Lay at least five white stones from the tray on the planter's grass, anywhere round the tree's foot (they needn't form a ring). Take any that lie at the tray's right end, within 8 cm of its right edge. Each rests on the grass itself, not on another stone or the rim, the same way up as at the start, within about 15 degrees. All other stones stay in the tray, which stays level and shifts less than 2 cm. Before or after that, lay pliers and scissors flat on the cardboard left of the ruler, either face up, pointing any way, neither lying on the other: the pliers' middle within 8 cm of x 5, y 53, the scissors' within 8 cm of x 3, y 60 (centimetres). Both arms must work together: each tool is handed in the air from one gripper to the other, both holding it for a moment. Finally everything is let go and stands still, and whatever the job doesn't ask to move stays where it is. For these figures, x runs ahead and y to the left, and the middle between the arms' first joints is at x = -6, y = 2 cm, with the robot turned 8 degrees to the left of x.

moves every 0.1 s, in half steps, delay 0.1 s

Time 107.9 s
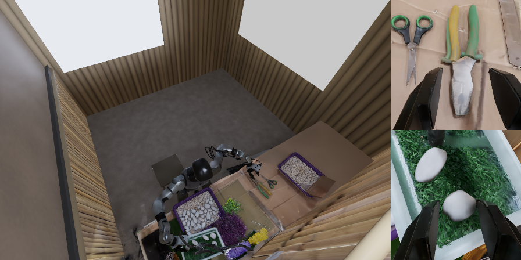C554 R488833266569569480492479403037e442806320 L621846382548559435420499440046e557810427

R503494499
R503494499
R503494499
R500490500
R499486502
R492470503497500496500
R486454502
R482436500494504490500
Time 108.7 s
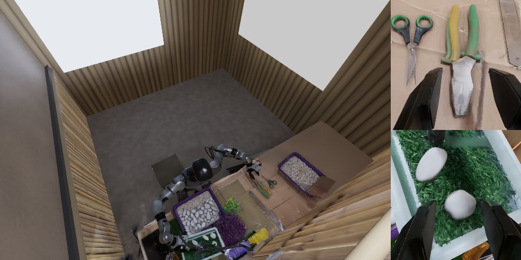C554 R487831266569570479493478403040e442806321 L621846382548559435420499440046e557810427

R483428503494504486500
R486434502492504485500
R490448502494502486500
R496468503496502489500
R499480502498500495500
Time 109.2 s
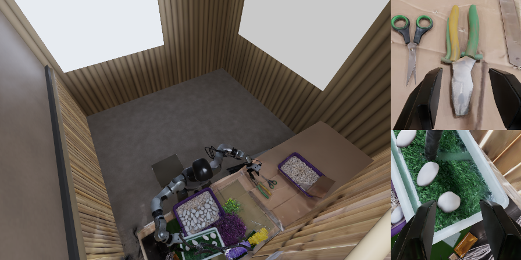C554 R483821266573564475489475404040e439802323 L621846382548559435420499440046e557810427

R500488500
R500490500
R496496498
R496496498
R498494499
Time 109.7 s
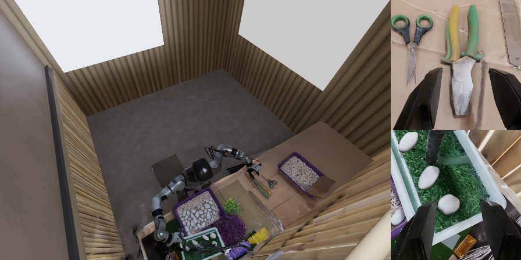C554 R484819267573563475489475404040e439802323 L621846382548559435420499440046e557810427

R500496500
R500496500
hold
hold
hold
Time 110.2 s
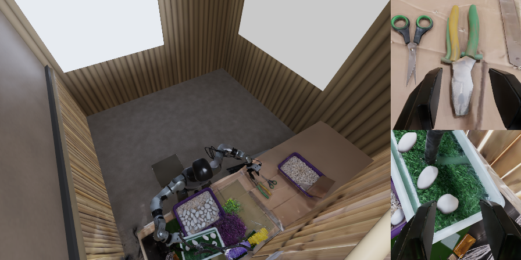C554 R483819266573563474488475404040e439802323 L621846382548559435420499440046e557810427

hold
hold
hold
hold
hold
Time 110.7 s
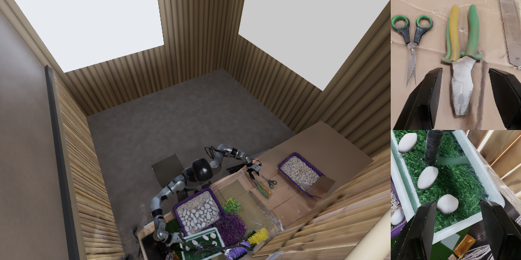C554 R483819266574563474488475404040e439802323 L621846382548559435420499440046e557810427

hold
hold
hold
hold
hold
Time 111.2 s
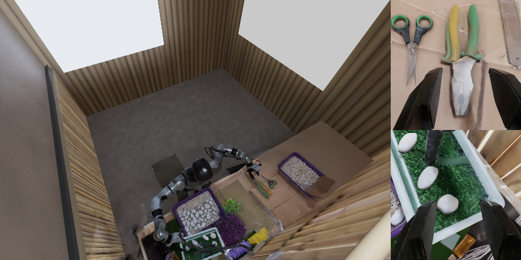C554 R483819266574563474488475404040e439802323 L621846382548559435420499440046e557810427

done
